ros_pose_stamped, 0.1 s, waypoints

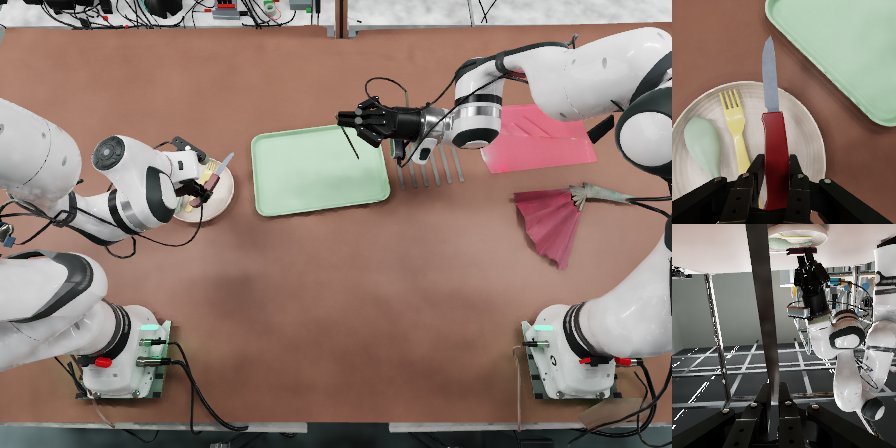R 450 2 264, -1 99 16, -100 -1 1, 11. L 365 372 66, 24 -17 -96, -58 -82 0, 27. Camera -97 12 1028, 36 1 -93, 0 -100 -1
right_pose: {position: {x: 0.4503, y: 0.0021, z: 0.2644}, orientation: {x: -0.460, y: 0.457, z: 0.543, w: 0.533}}
right_gripper: {position: 0.0114}
left_pose: {position: {x: 0.3646, y: 0.3718, z: 0.0660}, orientation: {x: 0.942, y: -0.300, z: 0.142, w: 0.044}}
left_gripper: {position: 0.0272}

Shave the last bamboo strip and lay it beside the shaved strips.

right_pose: {position: {x: 0.4502, y: 0.0024, z: 0.2640}, orientation: {x: -0.463, y: 0.456, z: 0.541, w: 0.534}}
right_gripper: {position: 0.0000}
left_pose: {position: {x: 0.3654, y: 0.3698, z: 0.0548}, orientation: {x: 0.944, y: -0.295, z: 0.142, w: 0.041}}
left_gripper: {position: 0.0000}
